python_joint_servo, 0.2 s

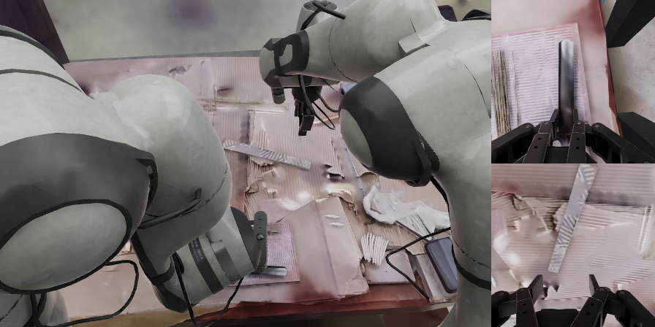R joints 53 28 -42 -109 23 132 -92, 620 -146 164, 8 0 -100, 100 1 8, 70. L joints -60 9 4 -159 -80 176 119, 259 44 32, 5 -20 -98, -99 11 -7, 24. Camera -113 46 838, 66 -3 -75, -5 -100 0
right.servo_j([0.925, 0.489, -0.729, -1.906, 0.408, 2.305, -1.600])
right.gripper.move(0.070)
left.servo_j([-1.055, 0.150, 0.068, -2.780, -1.388, 3.076, 2.069])
left.gripper.move(0.024)

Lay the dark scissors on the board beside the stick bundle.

left.servo_j([-1.049, 0.156, 0.068, -2.774, -1.397, 3.076, 2.077])
left.gripper.move(0.000)
